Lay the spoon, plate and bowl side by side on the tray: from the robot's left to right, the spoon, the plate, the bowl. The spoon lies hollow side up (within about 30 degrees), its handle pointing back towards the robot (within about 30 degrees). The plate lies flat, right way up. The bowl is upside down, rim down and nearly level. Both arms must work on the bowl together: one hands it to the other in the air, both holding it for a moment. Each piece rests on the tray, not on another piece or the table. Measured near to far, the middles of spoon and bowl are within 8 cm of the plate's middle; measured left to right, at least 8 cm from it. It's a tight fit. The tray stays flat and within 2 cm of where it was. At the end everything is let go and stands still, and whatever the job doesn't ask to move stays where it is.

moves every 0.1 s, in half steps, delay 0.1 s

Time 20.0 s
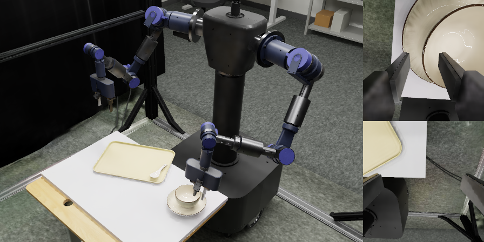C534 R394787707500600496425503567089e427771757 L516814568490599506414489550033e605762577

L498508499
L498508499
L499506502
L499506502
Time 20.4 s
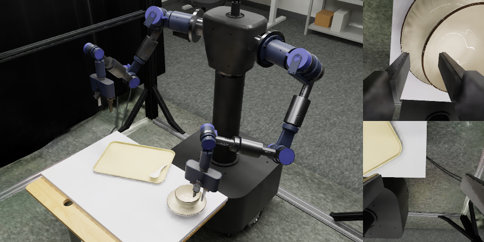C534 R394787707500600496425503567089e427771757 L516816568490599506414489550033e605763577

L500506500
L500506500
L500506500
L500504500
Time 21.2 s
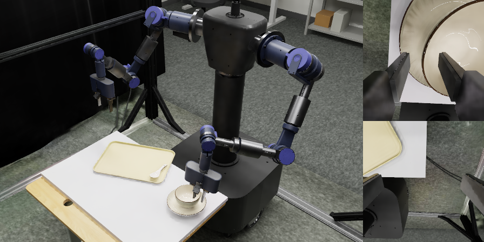C534 R394787707500600496425503567089e427771757 L516818569490599506414489550033e605763577

L499506502
L500506500
hold
hold
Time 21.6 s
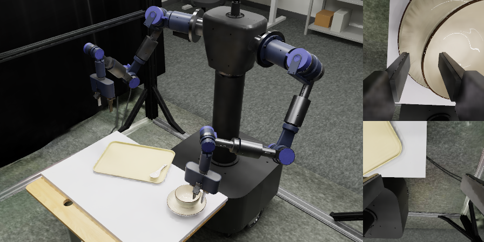C534 R394787707500600496425503567089e427771757 L516819569490599506414489550033e605763578

hold
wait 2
L500500500500500500467
L500500500500500500467
L500500500500500500486
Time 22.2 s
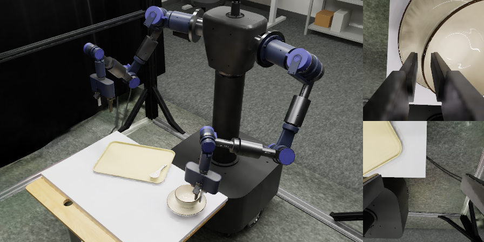C534 R394787707500600496425503567089e427771757 L516819569490599506414489550015e606763578

L500500500500500500495
L500500500500500500495
L499500502502500501495
L488456511
L478410520
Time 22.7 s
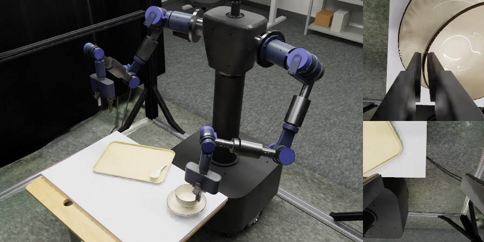C534 R394787707500600496425503567089e427771757 L516819569490599506414489550006e606763578

L471392524
L471392524
L480436514
L492482504
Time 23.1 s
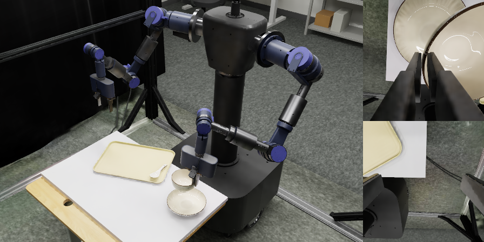C534 R394787707500600496425503567089e427771757 L511798574490599506414489550006e596759576

hold
hold
hold
hold
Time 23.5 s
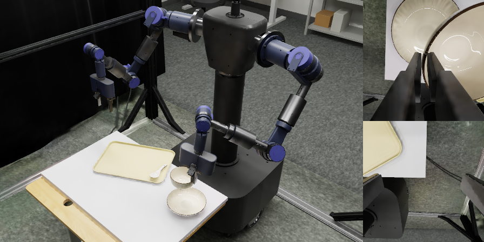C534 R394787707500600496425503567089e427771757 L510797574490599506414489550006e594758576

hold
L492502506e497500503
L474510520504502506495e495504509
L448520541508502513495e494510517
L426526561512504521495e493514525
L409528578514504526495e491516531
L399526588515502529495e490518535
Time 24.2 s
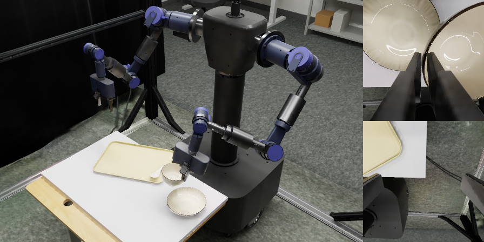C534 R394787707500600496425503567089e427771757 L497801583478597513417475550006e593760580

L391522600519502532495e488518540
L391514606520502533495e489518543
L395506607520502533495e489518545
L403500602521500531495e491518544
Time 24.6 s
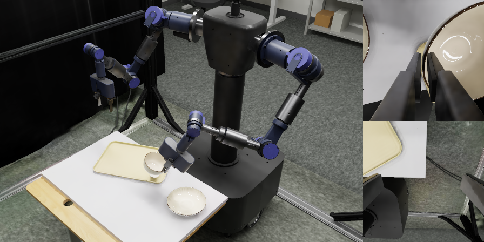C534 R394787707500600496425503567089e427771757 L474805604457586526427450546006e591764588

L414494595520498528495e492516542
L429490581517496525495e496514537
L441488566515496522495e498512531
L458490547511498517495e498508523
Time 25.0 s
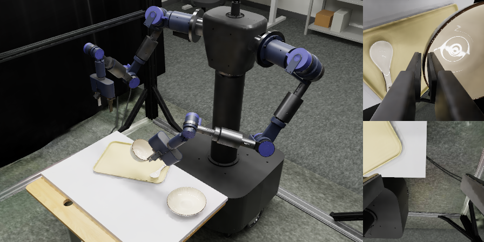C534 R394787707500600496425503567089e427771757 L457804623440572536438430537006e589767596

L476492527506498508495e497504514
L492498510e498502506
hold
hold
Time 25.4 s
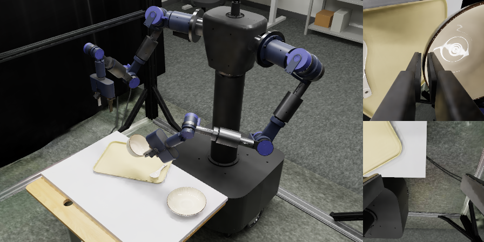C534 R394787707500600496425503567089e427771757 L453803628436567538442426534006e589767599

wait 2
R512508483493496495500e513504494
R545526437475484481500e549516481
R592540384451472464500e592528467
R628538346428470452500e633530458
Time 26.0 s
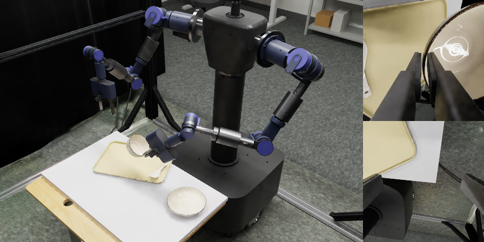C534 R401789698510598483421518559089e435773755 L453803628436567538442426534006e589767599

R646520331413478446500e661526457
R638496341407496444500e673512461
R609482369413514446500e673498467
R573480405427528453500e655486476
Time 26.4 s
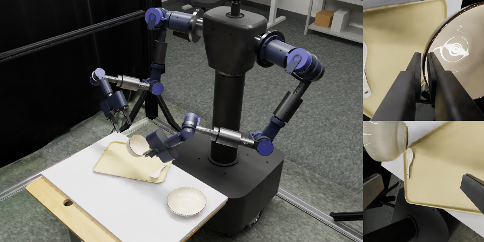C534 R425792668543566438430567524089e462777747 L453803628436567538442426534006e589767599

R541488442447532463500e622480485
R520496473470522477500e575484492
R507500492491508490500e529492497
hold
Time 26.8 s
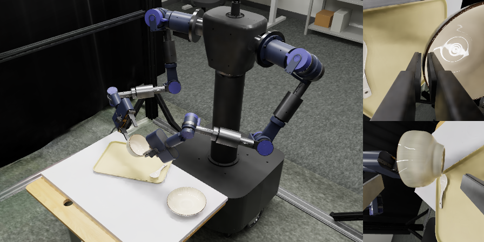C534 R436789654541523412454589502089e488774743 L453803628436567538442426534006e589767599

hold
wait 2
R502500488497500501500
R503502480497498501500
R503502478498496499500e485510518
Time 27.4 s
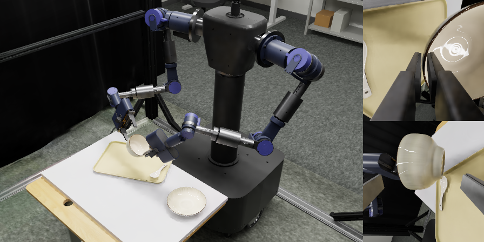C534 R436789653540522411454589502089e488774743 L453803628436567538442426534006e589767599

R505500480496496499500e482514528
R505502485
R503502486497498501500
R502500488
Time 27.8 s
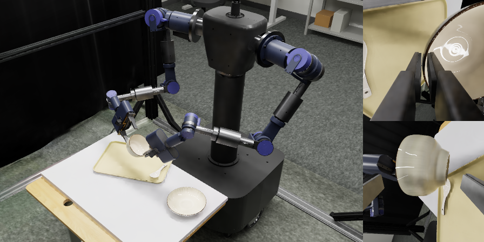C534 R437789648542520412454589499089e485775745 L453803628436567538442426534006e589767599

R501502490e489510526
R503504491e486514533
R505506493
R505502491
